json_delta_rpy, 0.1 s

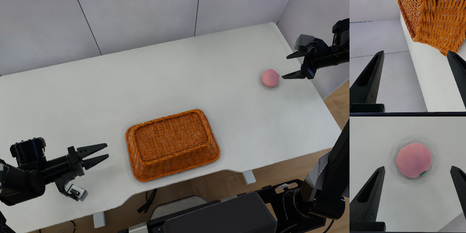R 415 -469 112, 44 46 -77, 80 -60 10, 79. L 283 187 117, 18 -96 -20, -4 20 -98, 79. Camera 47 39 757, 41 -11 -91, -27 -96 0

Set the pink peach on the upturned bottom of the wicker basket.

{"right": {"position": {"x": 1.4, "y": -2.4, "z": -2.0}, "rotation": {"roll": -0.2, "pitch": 1.0, "yaw": -1.0}, "grip": 0.83}, "left": {"grip": 0.83}}
